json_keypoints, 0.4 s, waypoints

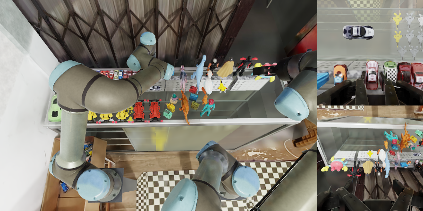R 379 -368 436, 48 0 -88, -1 100 -1, 87. L 652 85 20, 0 0 -100, 1 100 0, 33. Camera -13 55 1033, 40 -2 -92, -2 -100 1
{"right": {"points": [321.5, -367.6, 541.5, 379.9, -421.4, 436.8, 378.8, -314.2, 436.0]}, "left": {"points": [652.1, 84.7, 140.1, 652.0, 111.0, 20.1, 651.7, 58.4, 20.1]}}

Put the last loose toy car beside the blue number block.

{"left": {"points": [652.0, 85.5, 174.3, 651.7, 111.6, 54.3, 651.5, 59.6, 54.3]}}
